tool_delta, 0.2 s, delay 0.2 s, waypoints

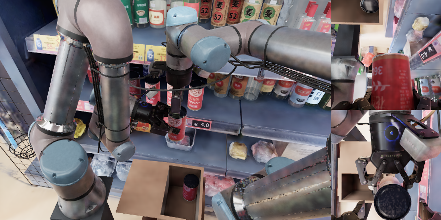R 43 500 557, 1 100 0, 16 -1 99, 88. L 48 580 558, 93 34 -12, 12 0 99, 66. Camera 373, 0 67 74, 100 0 0

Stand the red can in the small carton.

R500500500500500500500 L495500499500500500459
